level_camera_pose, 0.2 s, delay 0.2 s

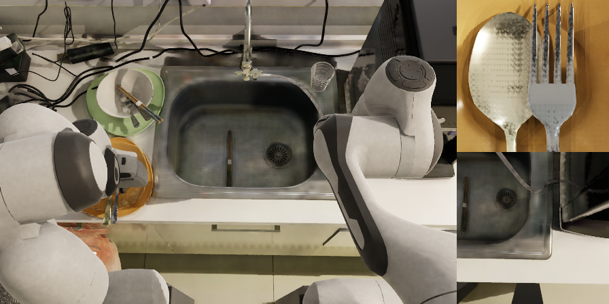R 263 791 349, 3 100 5, 100 -3 0, 78. L -327 1094 344, 2 98 -20, 100 -1 6, 31. Camera 1343, -1 92 38, 100 1 0
R566698337503600505600497500078 L418774336502598480600499506031

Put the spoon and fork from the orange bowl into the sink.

L418773335502598481600499505008
